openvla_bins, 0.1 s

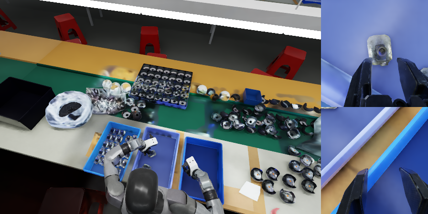R 160 368 1023, -37 -2 93, 87 -36 33, 37. L -71 293 1101, 37 49 79, 31 74 -60, 29. Camera 1120, 3 -62 -79

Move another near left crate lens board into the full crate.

129 128 128 128 128 129 120 128 129 129 128 128 128 93
